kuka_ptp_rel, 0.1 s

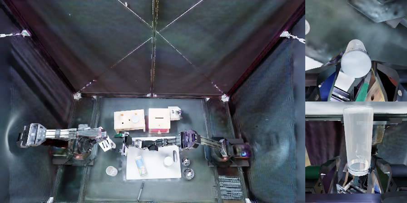R joints -3 52 -15 1 -36 -1, 36 264 97, 6 100 -3, -100 6 0, 63. L joints 8 -29 48 0 71 156, 30 280 127, 0 1 -100, 86 52 1, 51. Camera -229 18 1237, 45 -2 -89, 1 -100 2

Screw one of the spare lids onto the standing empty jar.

R: PTP_REL {A1 -0.05, A2 -0.90, A3 2.33, A4 -0.06, A5 -1.70, A6 0.19}
L: PTP_REL {A1 0.07, A2 -0.04, A3 0.06, A4 0.00, A5 -0.02, A6 0.06}
L: GRIP(10.6)
